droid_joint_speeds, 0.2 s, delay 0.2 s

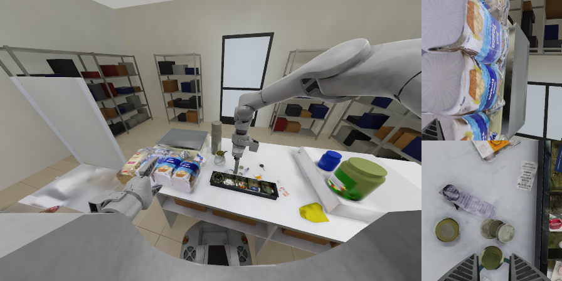R joints 23 -16 -135 -76 -108 46 -44, 280 -125 37, -8 3 -100, -96 26 8, 30. L joints 153 -18 -12 -163 -97 21 25, 121 251 187, 93 -1 -36, 36 1 93, 119. Base. Camera -227 25 568, 84 0 -54, 0 -100 -1

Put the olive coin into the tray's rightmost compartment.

[-0.04, 0.01, 0.00, 0.02, 0.00, -0.01, 0.02, 0.73, 0.00, 0.00, 0.00, 0.00, 0.00, 0.00, 0.00, 0.01, 0.000, 0.000, 0.00]
